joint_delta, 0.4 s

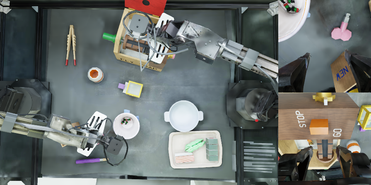R joints -28 7 3 6 54 -12, 208 -30 180, 13 41 -90, -96 29 0, 46. L joints -18 2 28 -1 60 6, -104 162 81, -2 0 -100, -91 41 2, 63. Camera -8 -1 910, 6 0 -100, 1 -100 0

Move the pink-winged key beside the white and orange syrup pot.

R500500500500500500501 L451515510501454530501
